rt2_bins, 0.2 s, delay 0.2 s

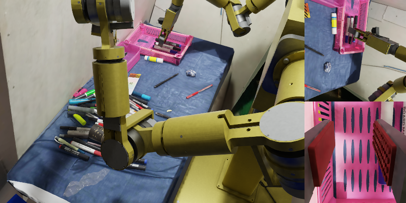R 541 -265 86, 27 1 -96, 1 -100 -1, 32. L 529 126 403, 28 -74 -61, 11 -61 79, 82. Camera 119 747 865, 29 -61 -74, -91 -43 0

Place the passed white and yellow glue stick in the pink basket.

0 128 128 128 128 128 128 152 129 129 130 128 128 128 0
